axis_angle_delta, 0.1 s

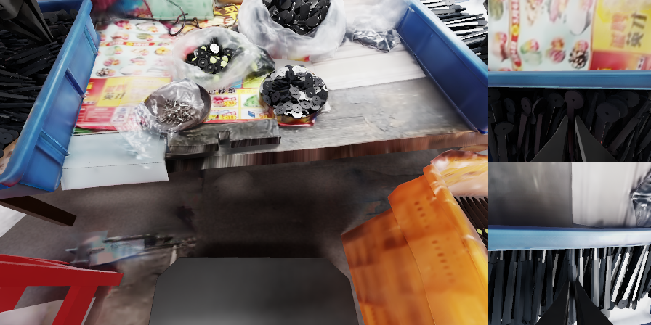R 572 -385 74, 25 3 -97, 95 18 25, 6. L 597 381 70, 15 -13 -98, -98 -12 -14, 7. Base. Camera 216 26 292, 50 1 -87, 1 -100 0

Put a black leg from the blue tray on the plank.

right position: 0.0 -0.1 0.1; rotation: -0.40 -0.60 -0.69 0.1; gripper: 0.1
left position: 0.0 0.0 0.0; rotation: -0.34 0.89 0.31 0.1; gripper: 0.2
